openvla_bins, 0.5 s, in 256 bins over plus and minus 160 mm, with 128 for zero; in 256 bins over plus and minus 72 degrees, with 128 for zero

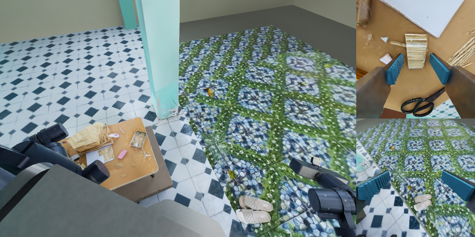R 581 202 726, 27 -12 96, 92 31 -22, 92. L -551 280 842, -1 62 79, 82 45 -35, 46. Base. Head 22 52. Camera 860, 1 -62 -79

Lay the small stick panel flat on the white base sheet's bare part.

128 128 128 128 128 128 254 125 132 129 128 128 128 127 128 128 128 128 128
